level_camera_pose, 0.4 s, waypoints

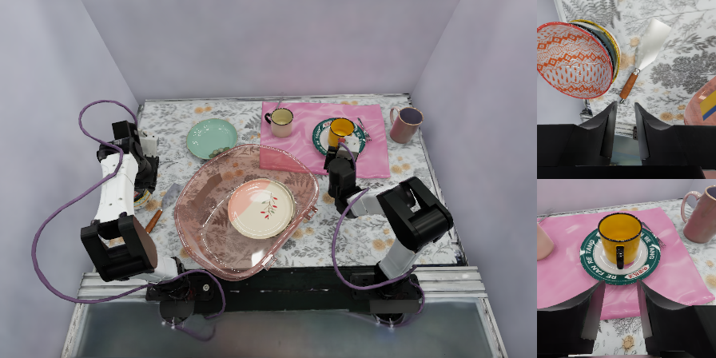R 220 850 594, 21 15 97, 98 -1 -21, 42. L -392 805 447, -17 94 29, 98 17 1, 25. Camera 952, -2 86 51, 100 3 0
R555712398521515597598499479042 L402701362483594529598517501025

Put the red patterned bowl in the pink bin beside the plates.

L400699369481589541598520502024
